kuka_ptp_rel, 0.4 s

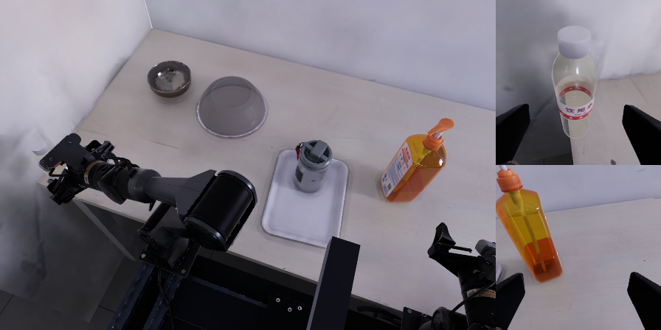R joints 10 2 0 2 22 6, 178 -290 171, 94 4 -34, 0 -99 -13, 100. L joints 84 49 -11 8 -4 -7, 42 549 177, 15 86 -49, 99 -17 0, 90. Camera -201 37 851, 49 18 -85, 35 -94 0

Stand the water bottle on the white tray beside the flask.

L: PTP_REL {A1 0.38, A2 18.64, A3 -1.27, A4 -4.91, A5 -19.18, A6 4.93}
L: GRIP(82.2)
